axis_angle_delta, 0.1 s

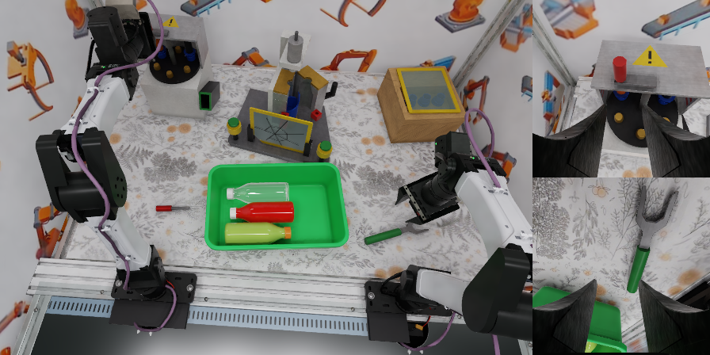R 202 -311 92, 15 -8 -99, -90 -42 -11, 46. L 563 376 286, 98 5 -19, 5 -100 1, 40. Camera -131 35 850, 47 1 -88, 5 -100 1

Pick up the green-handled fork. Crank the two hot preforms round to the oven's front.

right position: -2.4 0.6 -0.7; rotation: 0.44 0.76 -0.48 8.1; gripper: 4.6
left position: 0.4 0.3 1.1; rotation: 0.39 -0.92 0.00 1.8
